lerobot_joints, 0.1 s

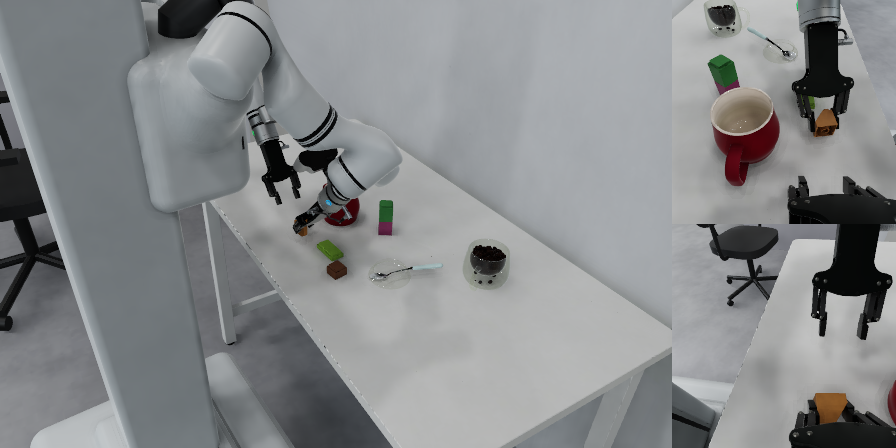R joints 40 113 -134 -57 87 50 -75, 247 56 34, -11 63 -77, 99 14 -3, 31. L joints -22 -84 131 68 -105 -54 93, 262 162 56, 1 -58 -82, -100 -1 0, 45. Camera -294 -915 780, 45 70 -56, 84 -55 0
{"right_j1.pos": 40.3, "right_j2.pos": 113.4, "right_j3.pos": -133.6, "right_j4.pos": -56.9, "right_j5.pos": 86.6, "right_j6.pos": 50.2, "right_j7.pos": -74.9, "right_grip.pos": 50, "left_j1.pos": -21.6, "left_j2.pos": -84.0, "left_j3.pos": 131.1, "left_j4.pos": 68.2, "left_j5.pos": -105.3, "left_j6.pos": -54.4, "left_j7.pos": 93.1, "left_grip.pos": 72}

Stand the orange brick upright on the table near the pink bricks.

{"right_j1.pos": 37.7, "right_j2.pos": 110.3, "right_j3.pos": -133.0, "right_j4.pos": -61.4, "right_j5.pos": 85.9, "right_j6.pos": 49.9, "right_j7.pos": -60.6, "right_grip.pos": 30, "left_j1.pos": -21.6, "left_j2.pos": -84.0, "left_j3.pos": 131.1, "left_j4.pos": 68.2, "left_j5.pos": -105.3, "left_j6.pos": -54.4, "left_j7.pos": 93.1, "left_grip.pos": 74}
